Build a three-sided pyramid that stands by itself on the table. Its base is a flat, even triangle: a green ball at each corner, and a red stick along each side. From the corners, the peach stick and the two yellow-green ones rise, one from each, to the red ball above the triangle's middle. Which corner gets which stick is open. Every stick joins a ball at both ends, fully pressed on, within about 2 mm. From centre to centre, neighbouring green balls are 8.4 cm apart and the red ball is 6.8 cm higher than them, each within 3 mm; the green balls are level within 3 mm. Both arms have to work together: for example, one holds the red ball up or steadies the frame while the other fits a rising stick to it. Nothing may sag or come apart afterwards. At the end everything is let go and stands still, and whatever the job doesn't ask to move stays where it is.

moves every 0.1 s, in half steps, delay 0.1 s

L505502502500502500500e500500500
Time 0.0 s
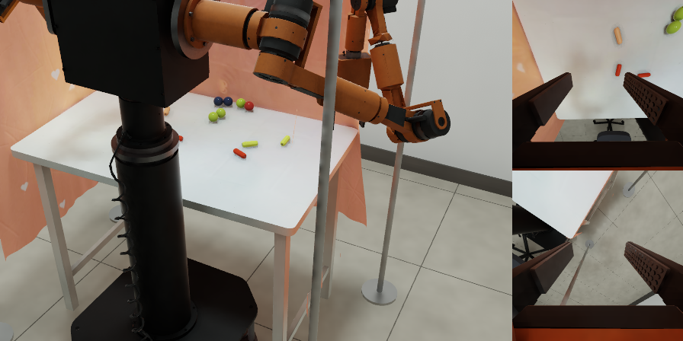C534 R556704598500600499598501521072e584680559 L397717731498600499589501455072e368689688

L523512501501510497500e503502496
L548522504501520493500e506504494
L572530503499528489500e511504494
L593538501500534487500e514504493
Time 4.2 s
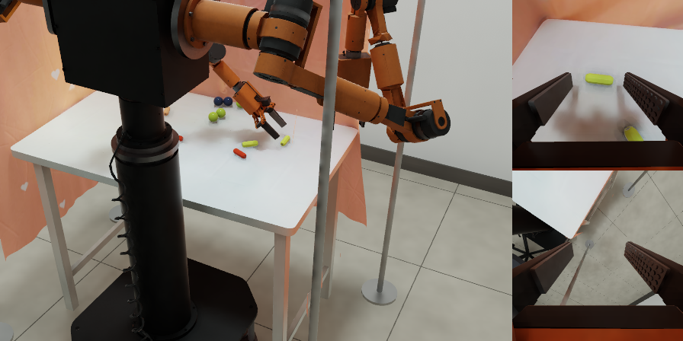C534 R556704598499600499598501521072e584680559 L523763692569569478470500405072e398686677

L516528487e528484490
L506510490e511496494
L502504495
L500504496
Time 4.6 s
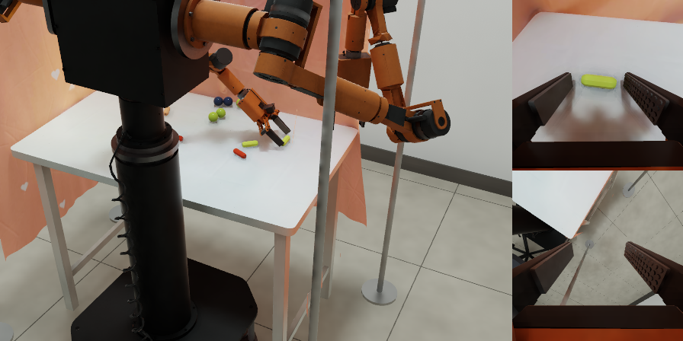C534 R556704598499600499598501521072e584680559 L525766691569569478470499405072e402683675

L499504494
L499504494
L499504494
L500502496
L500504496
L500504496
L499504494
L499504494
L499504494
L500504496
L500502496
L502502495500500500495
L499504494501502502495
L499504494500502500495
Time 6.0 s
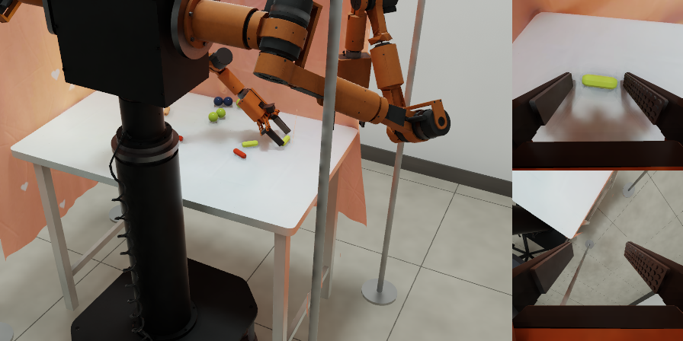C534 R556704598499600499598501521072e584680559 L525766691569569478470499405068e403683676

L500502496500500500492
L499504494500500500492
L499504494500500500492
L500504496500500500492
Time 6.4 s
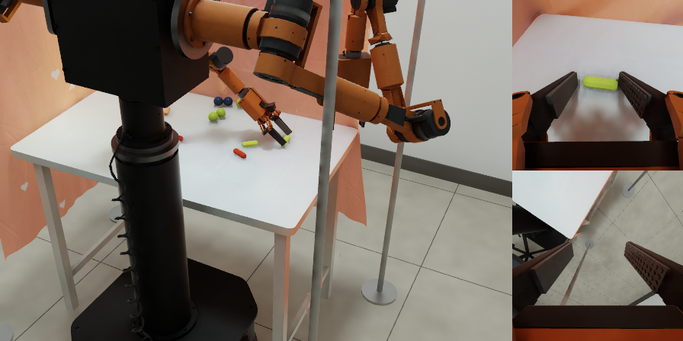C534 R556704598499600499598501521072e584680559 L526765691569569478470499404058e403683676

L500504496500502500492
L499504494500502500492
L499504494500500500492
L499504494500500500492
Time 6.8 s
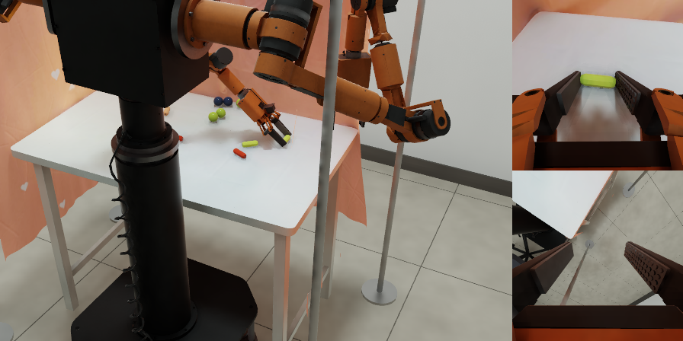C534 R556704598499600499598501521072e584680559 L526765691569569478470499405049e403683676

L500504496500500500495
L500504496500500500495
L494492497500500500506
L488482499
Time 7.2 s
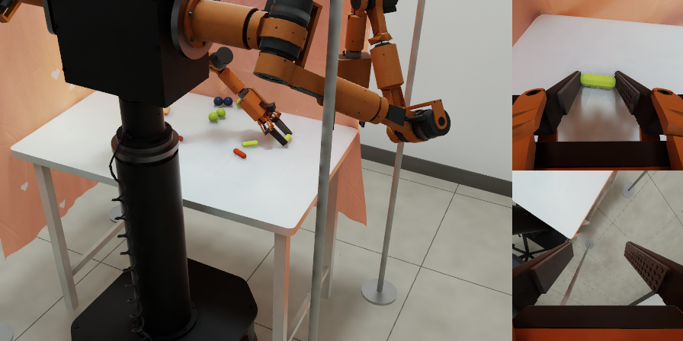C534 R556704598499600499598501521072e584680559 L526764691569569478471499404049e402684676

L483482502
L483482502
L490492498e480498522
L492490498e480494526
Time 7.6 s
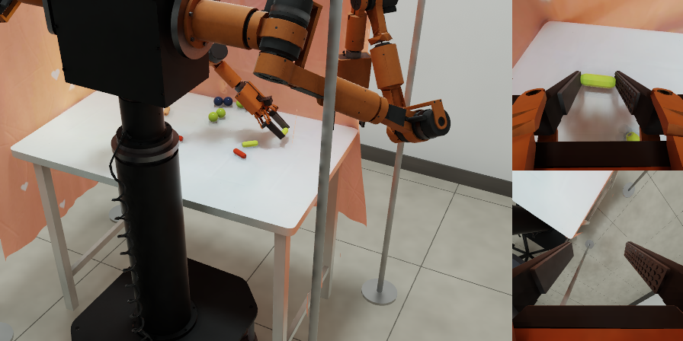C534 R556704598499600499598501521072e584680559 L523760691569569478470499404049e397686678

L487484500
L487478500
L487482498
L494494497
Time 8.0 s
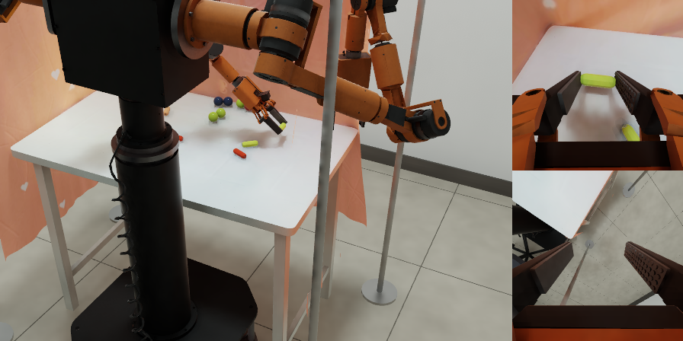C534 R556704598499600499598501521072e584680559 L521755693569569478471499404049e393685682

L497504495
L499504494
L499504494
L499504494
L499504494
L499504494
L499504494
L499504494
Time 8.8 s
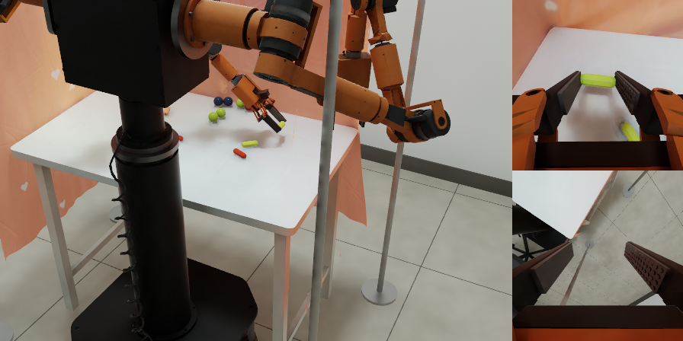C534 R556704598499600499598501521072e584680559 L521755693569569478471500404049e392686682

hold
hold
hold
hold
hold
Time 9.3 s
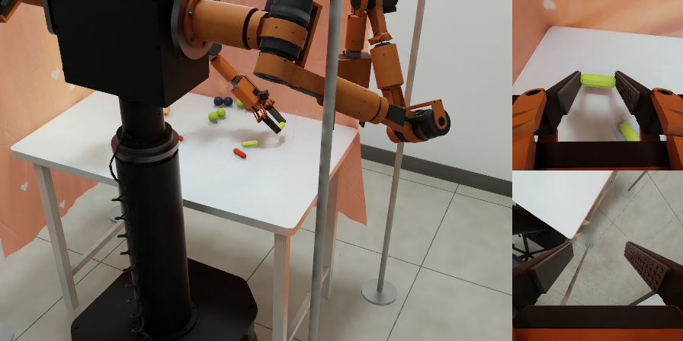C534 R556704598499600499598501521072e584680559 L520755692569569478470499404049e387688682

hold
L462510518e469514505
L372528554e394544509
L301538578e336558507
L325528563e359540502
L419512527e436514500
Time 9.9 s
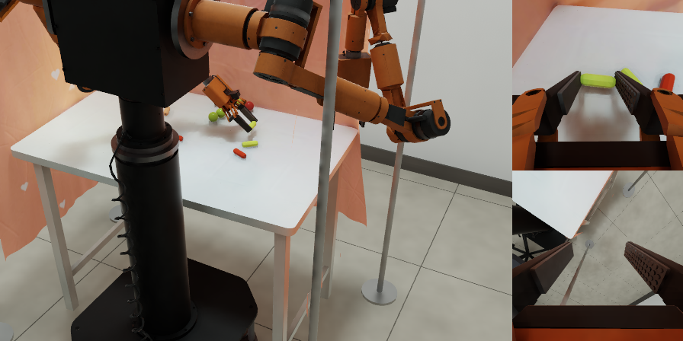C534 R556704598499600499598501521072e584680559 L489761705569570478470500405049e370694683

L482504505
hold
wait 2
L500510500e504500498
L502530499e511502494
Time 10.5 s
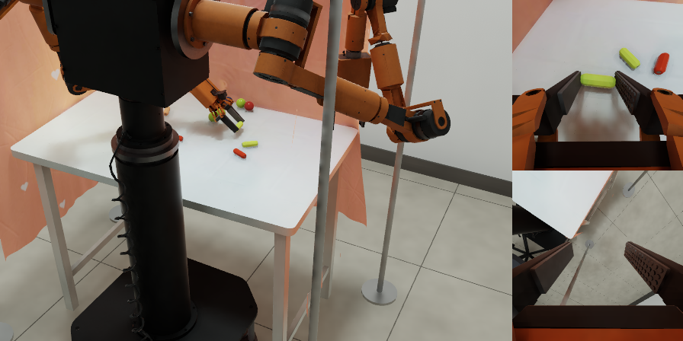C534 R556704598499600499598501521072e584680559 L487762705569569478470500405049e364696683

L504534498e512502493
L504518498e507500496
hold
hold
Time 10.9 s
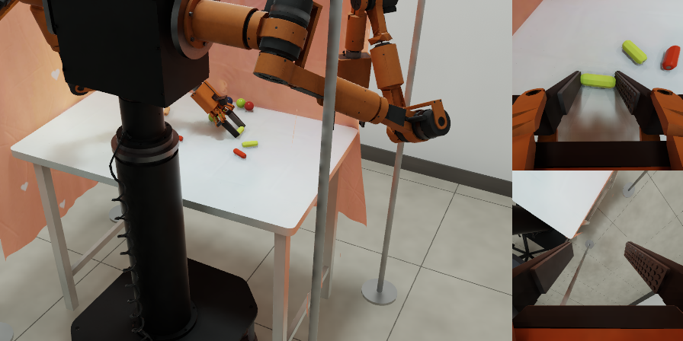C534 R556704598499600499598501521072e584680559 L488766705569569478470500405049e366696682

hold
hold
L498500501501500502517
L500500500500500500517
L500500500500500500514
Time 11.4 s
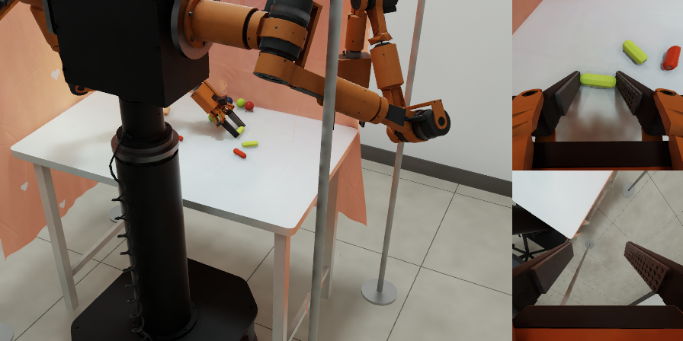C534 R556704598499600499598501521072e584680559 L487766705569569478470500405061e366696682

hold
hold
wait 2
L492490502
L486480503
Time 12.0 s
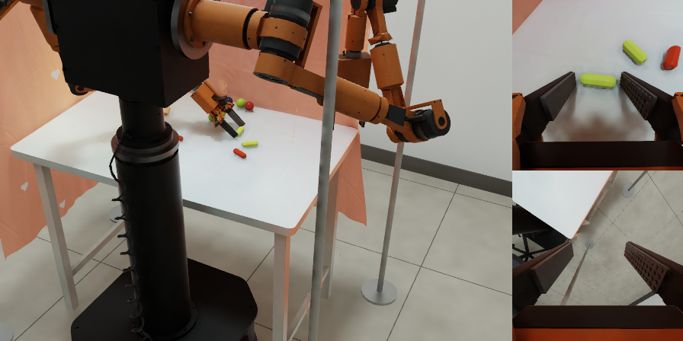C534 R556704598499600499598501521072e584680559 L487765705569569478470500405064e365696682

L482478505
L487484505
L488484504
L487480505
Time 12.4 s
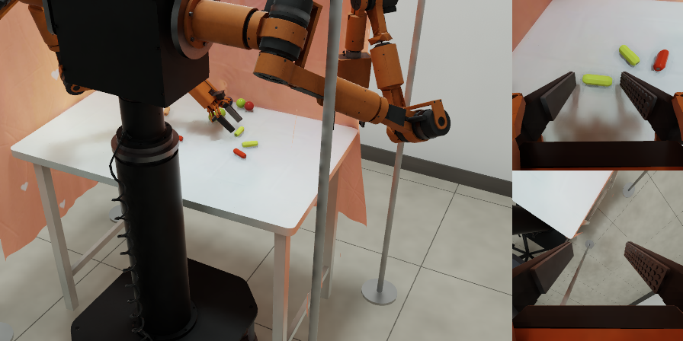C534 R556704598499600499598501521072e584680559 L485761706569569478470500405064e362695683

L483478507
L487484505
L494482501
L500474500
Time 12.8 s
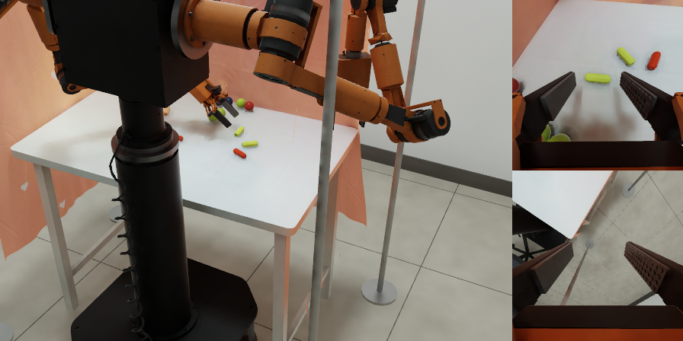C534 R556704598499600499598501521072e584680559 L482757706569569478470499405064e359695684

L500472500
L500474500
L500482500
L500482500500500500495
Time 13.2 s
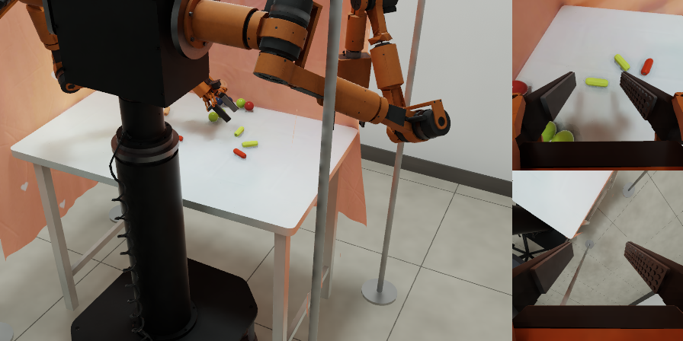C534 R556704598499600499598501521072e584680559 L482752706569569478470499404064e358694685

L500476500500500500495
L500472500500502500495
L500472500502502499492
L501480502502500499492
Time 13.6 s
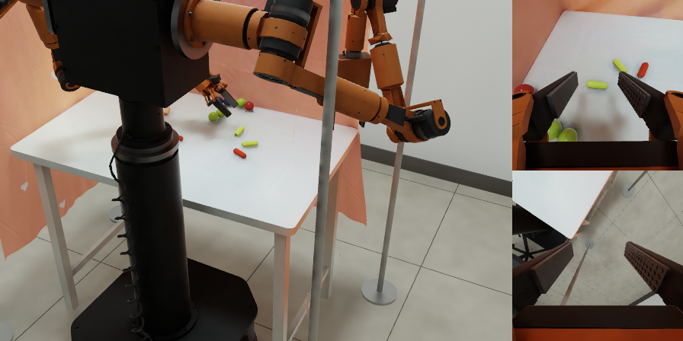C534 R556704598499600499598501521072e584680559 L482746706569569478470500405057e358693687

L498494501500500500492
hold
hold
hold
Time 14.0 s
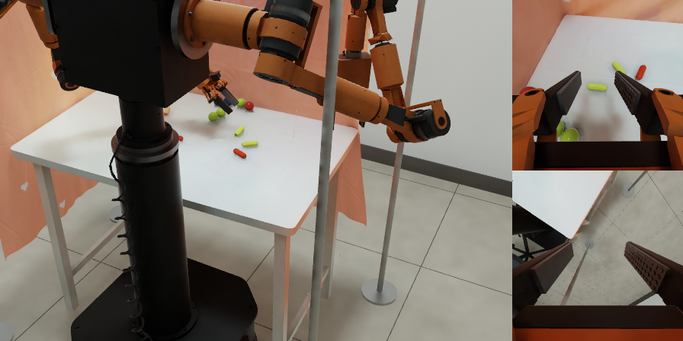C534 R556704598499600499598501521072e584680559 L482745706569569478470500405050e357694686

hold
L497502499499496503500e502504495
L489504501498488510500e503512485
L480504509499478516500e507520471
L471504518500468521500e509526461
L467500527501462520500e508526460
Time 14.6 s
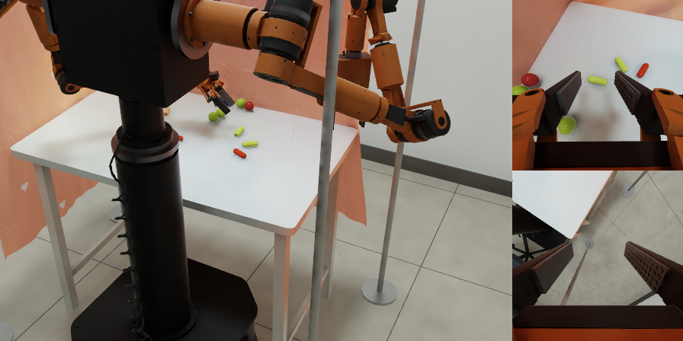C534 R556704598499600499598501521072e584680559 L478746709563577488486496401050e358696682

L468496530501464515500e506522465
L476496524502476508500e503514476
L491498509501492502500e501506488
hold
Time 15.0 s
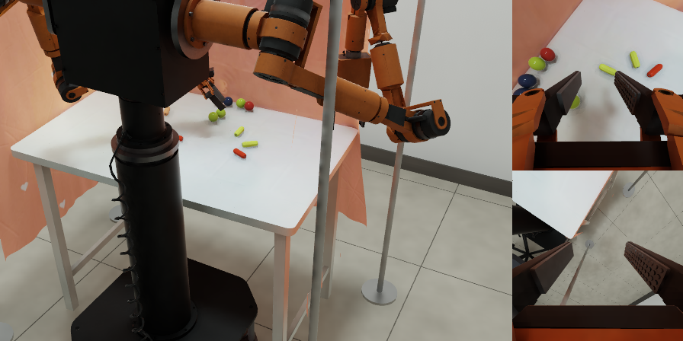C534 R556704598499600499598501521072e584680559 L473745713559581500504497400050e359700677

hold
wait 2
L494506506501494502500e499504494
L481520519500478504500e496512480
L464534535500460509500e494522463
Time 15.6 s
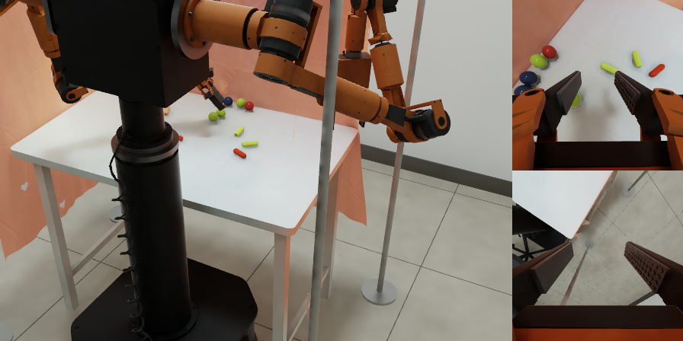C534 R556704598499600499598501521072e584680559 L471748715558582504512496401050e359701674

L453538543502450508500e492526455
L450532542504450507500e490526451
L453524536505458504500e493520456
L471512522503472501500e493514470
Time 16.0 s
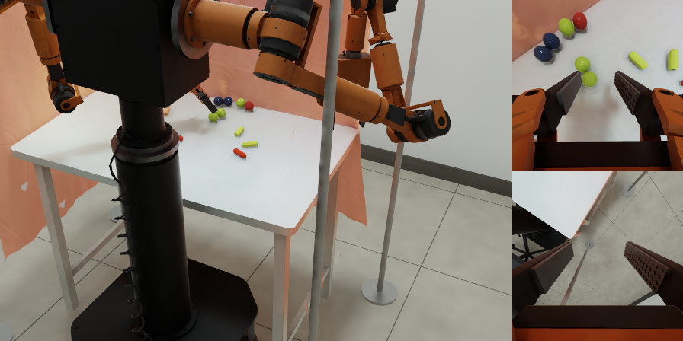C534 R556704598499600499598501521072e584680559 L461754724548584524546499411050e357705667

L488506507502488499500e495506487
L496502500
hold
hold
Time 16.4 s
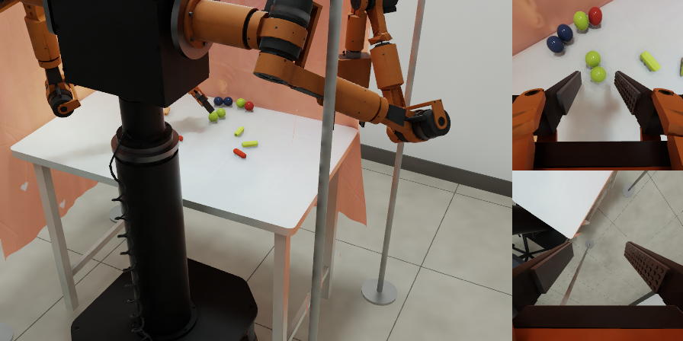C534 R556704598499600499598501521072e584680559 L460754725547584528551500414050e357707664

hold
L510522506e508498502
L525564514e520498499
L524574515e521498498
L513536507e513498500
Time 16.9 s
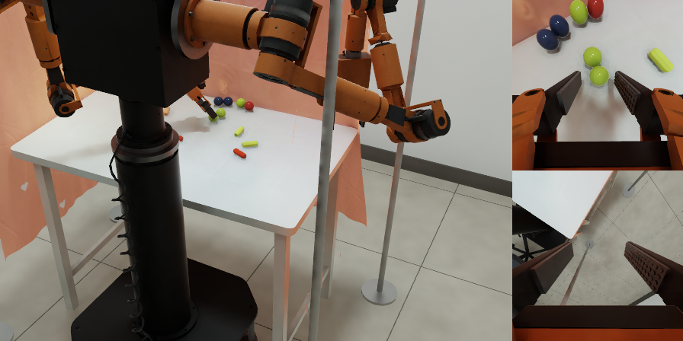C534 R556704598499600499598501521072e584680559 L463765727547584527551500414050e358707664

L503506501
hold
hold
hold
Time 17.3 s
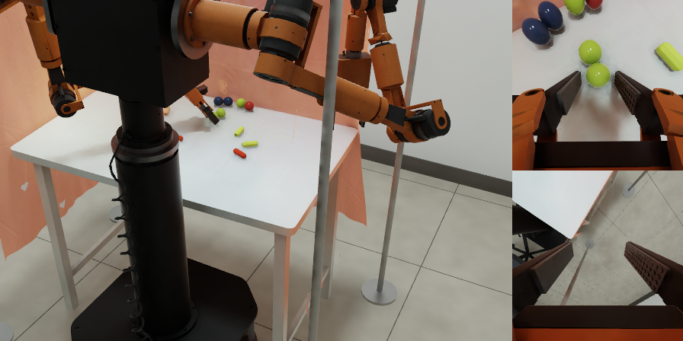C534 R556704598499600499598501521072e584680559 L464766727547584527551500414050e359707663

hold
L502498499
L504496498
L502496499500500500495
L500500500498500501495
L500500500500500500492
L500500500500500500492
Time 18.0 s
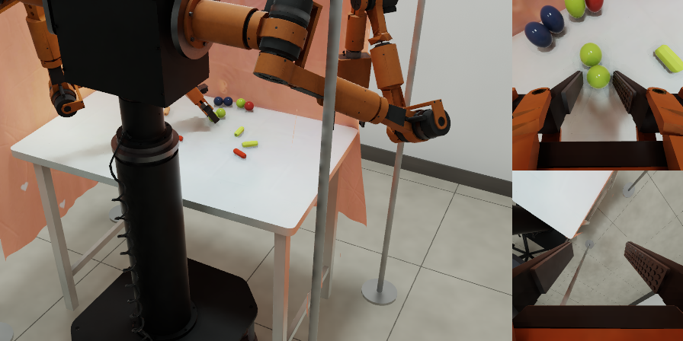C534 R556704598499600499598501521072e584680559 L464765727547584528551500414043e359707664

L500500500500500500492
L500500500500500500492
L500500500500500500492
L500500500500500500492
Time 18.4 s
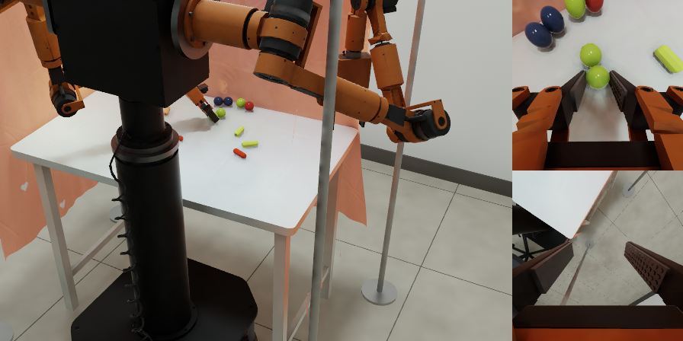C534 R556704598499600499598501521072e584680559 L464765727547584528551500414034e360707664

L502500499500500500492
L500500500500500500495
L500500500500500500506
L496488497
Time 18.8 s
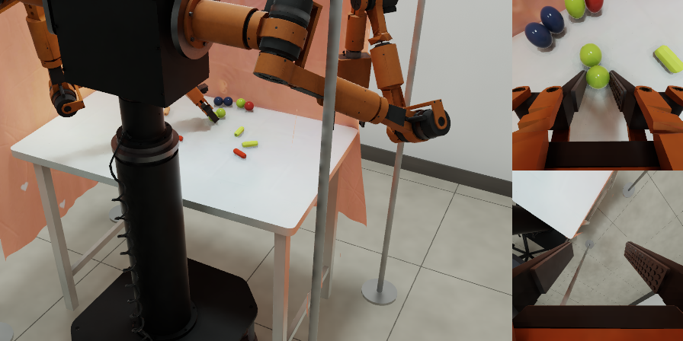C534 R556704598499600499598501521072e584680559 L464765727547584528551500414033e359707664

L494478497
L493474495
L491476496
L492474498
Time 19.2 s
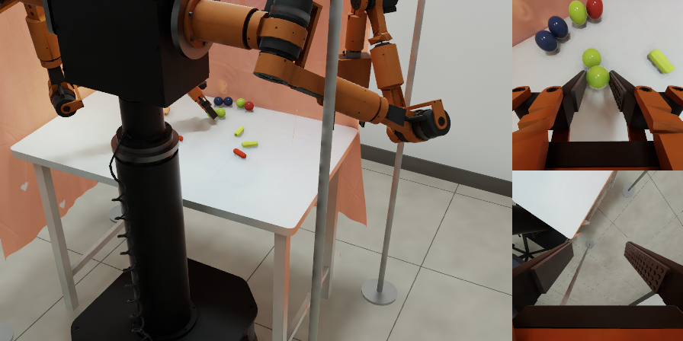C534 R556704598499600499598501521072e584680559 L462760727547584528551500414033e359707664

L492474498
L494474497
L494476497
L496486497
